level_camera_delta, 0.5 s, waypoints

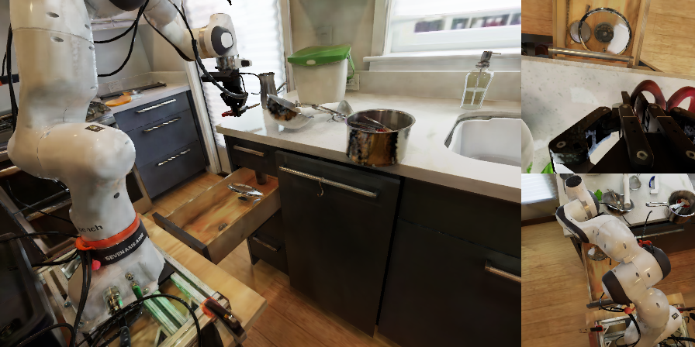R -136 303 1027, 0 100 -2, -82 1 57, 10. Camera 366, -7 50 86, 99 13 0

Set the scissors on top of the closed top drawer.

R509535527502501500491
